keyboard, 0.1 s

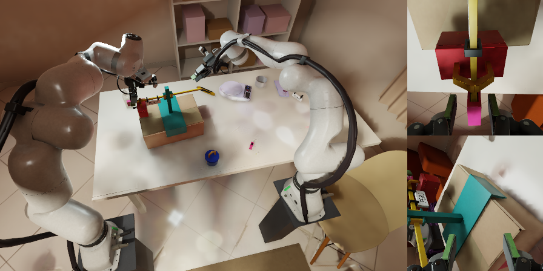R -51 838 1011, -78 54 -31, 28 75 60, 56. L -362 805 800, -24 97 -7, 30 0 -96, 38. Camera 1084, 0 81 59, 100 0 0

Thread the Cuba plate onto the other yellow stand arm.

R> d9 f2 w1 i1 q1 L> d1 r6 w1 l1
